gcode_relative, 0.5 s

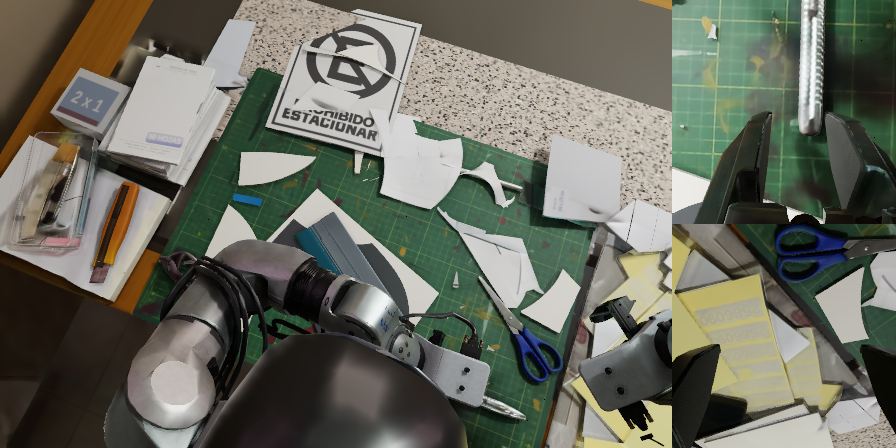R 272 -246 131, -1 0 -100, 61 79 -1, 81. L 159 -89 33, 7 -54 -84, -99 -12 0, 30. Camera 98 30 718, 26 14 -96, 47 -88 0

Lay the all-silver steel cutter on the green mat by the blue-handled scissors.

T1 G91 G1 X0.0 Y0.0 Z0.0 A0.0 B0.0 C0.0 S81.8
T2 G91 G1 X10.3 Y24.4 Z47.2 A0.1 B0.1 C0.2 S65.0
